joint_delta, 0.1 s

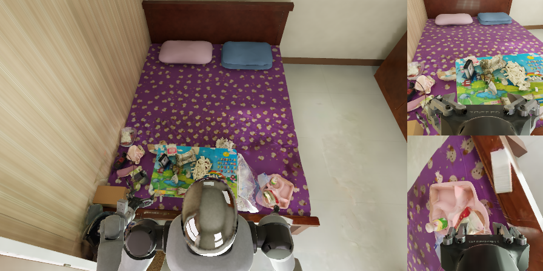R joints -83 70 27 62 128 9 7, 328 -452 76, 57 -24 -79, -69 39 -61, 48. L joints 129 -72 -74 -136 -29 32 31, 294 337 511, 77 -22 -60, -25 -97 4, 102. Camera -157 3 1712, 56 2 -83, 0 -100 -2

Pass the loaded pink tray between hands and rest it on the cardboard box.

R502479479451458469426499
